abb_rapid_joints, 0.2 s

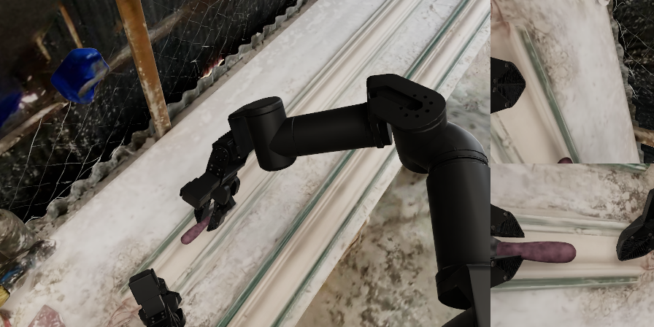R joints -92 -61 113 -89 -31 11 53, 492 -260 69, 4 38 -92, 100 5 6, 23. L joints -32 17 -56 -102 65 45 50, 488 -82 41, 68 -32 -66, -42 -91 2, 0. Camera 172 -11 932, 34 -43 -84, -79 -62 0
T_ROB_R: MoveAbsJ [-91.8,-61.0,112.6,-89.3,-30.8,11.2,52.8], vmax, fine, tool0;
T_ROB_R: g_MoveTo 23.0;
T_ROB_L: MoveAbsJ [-32.0,17.1,-55.7,-102.3,64.9,45.2,49.6], vmax, fine, tool0;
T_ROB_L: g_MoveTo 0.0;

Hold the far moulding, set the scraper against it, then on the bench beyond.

T_ROB_R: MoveAbsJ [-92.2,-60.2,112.4,-89.1,-30.8,12.1,52.9], vmax, fine, tool0;
T_ROB_R: g_MoveTo 0.0;
T_ROB_L: MoveAbsJ [-31.8,17.4,-55.9,-101.7,65.4,45.9,50.0], vmax, fine, tool0;
